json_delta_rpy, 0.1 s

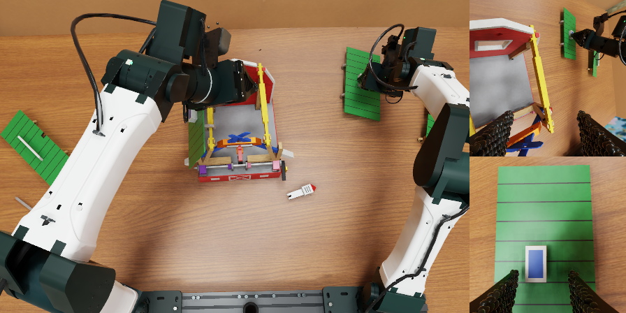R 554 -345 45, 51 9 -86, -19 -96 -21, 43. L 389 21 276, 33 -60 -73, -17 -80 58, 59. Camera 67 33 789, 35 0 -94, -2 -100 0

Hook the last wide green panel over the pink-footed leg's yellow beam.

{"right": {"position": {"x": 2.0, "y": -0.2, "z": -2.4}}, "left": {"grip": 0.61}}
